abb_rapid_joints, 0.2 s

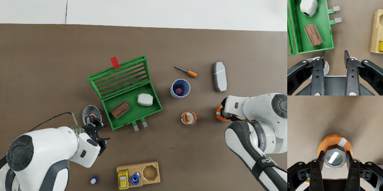R joints -6 3 5 -135 -1 140 -118, 508 -394 37, 0 -1 -100, 86 50 0, 46. L joints -24 -16 -9 -142 -27 138 65, 416 129 153, 8 -34 -94, -97 -25 0, 41. Camera 449 0 875, 16 -2 -99, 2 -100 2
T_ROB_R: MoveAbsJ [-5.5,3.4,5.5,-135.5,-1.0,140.0,-117.9], vmax, fine, tool0;
T_ROB_R: g_MoveTo 46.1;
T_ROB_L: MoveAbsJ [-24.3,-16.3,-8.7,-142.2,-27.0,138.4,64.6], vmax, fine, tool0;
T_ROB_L: g_MoveTo 41.5;

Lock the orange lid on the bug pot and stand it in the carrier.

T_ROB_R: MoveAbsJ [-5.2,-0.1,5.8,-134.7,-0.4,135.8,-117.7], vmax, fine, tool0;
T_ROB_R: g_MoveTo 5.6;
T_ROB_L: MoveAbsJ [-27.5,-11.8,-7.4,-138.9,-36.8,140.6,72.5], vmax, fine, tool0;
T_ROB_L: g_MoveTo 37.0;
